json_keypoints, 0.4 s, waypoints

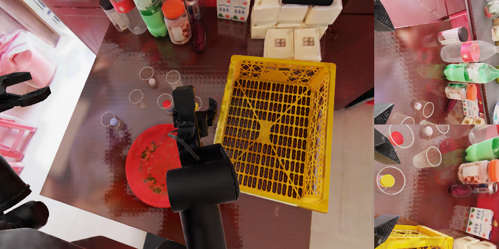R 422 -43 142, 74 19 -64, 24 -97 0, 82. L 374 454 247, 75 -28 -60, -36 -93 -1, 103. Camera 189 -183 722, 25 25 -94, 23 -95 -19
{"right": {"points": [333.0, -65.4, 219.8, 409.7, 6.3, 142.6, 434.3, -92.2, 142.3]}, "left": {"points": [283.8, 487.0, 319.2, 351.9, 396.1, 246.5, 395.9, 511.0, 248.2]}}

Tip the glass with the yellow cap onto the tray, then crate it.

{"right": {"points": [335.3, -44.6, 184.3, 411.2, 27.5, 106.4, 436.4, -71.6, 106.4]}}
